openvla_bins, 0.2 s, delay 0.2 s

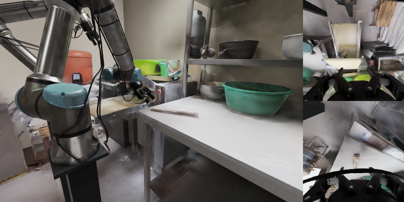R 1 -2 872, 71 70 -8, 36 -26 89, 87. L -418 -441 1089, 38 74 56, -66 -21 72, 88. Camera 378, 0 -96 -29

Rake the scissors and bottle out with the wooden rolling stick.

132 133 129 128 128 128 208 128 128 128 128 128 128 255
